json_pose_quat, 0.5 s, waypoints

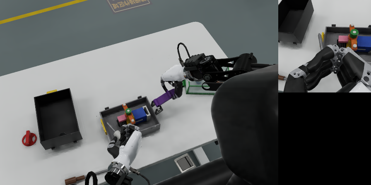R 454 -157 108, -21 46 -86, 97 22 -12, 30, tips -68 112 187, -76 167 204, -73 119 151, -92 124 140, -112 129 130. L 361 78 127, 72 16 -68, 11 -99 -11, 19, tips 49 117 185, 52 173 195, 53 126 143, 74 131 135, 94 134 126. Camera -26 173 968, 51 -22 -83, -39 -92 0
{"right": {"position": [0.454, -0.157, 0.108], "rotation": [0.237, -0.614, -0.744, -0.116], "gripper": 0.030, "thumb": [-0.068, 0.112, 0.187], "index": [-0.076, 0.167, 0.204], "middle": [-0.073, 0.119, 0.151], "ring": [-0.092, 0.124, 0.140], "little": [-0.112, 0.129, 0.130]}, "left": {"position": [0.361, 0.078, 0.127], "rotation": [0.075, -0.915, -0.029, -0.395], "gripper": 0.019, "thumb": [0.049, 0.117, 0.185], "index": [0.052, 0.173, 0.195], "middle": [0.053, 0.126, 0.143], "ring": [0.074, 0.131, 0.135], "little": [0.094, 0.134, 0.126]}}

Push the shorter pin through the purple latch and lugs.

{"right": {"position": [0.453, -0.156, 0.108], "rotation": [0.238, -0.618, -0.739, -0.121], "gripper": 0.000}, "left": {"position": [0.356, -0.033, 0.140], "rotation": [0.028, -0.909, 0.126, -0.397], "gripper": 0.000, "index": [0.052, 0.172, 0.195]}}
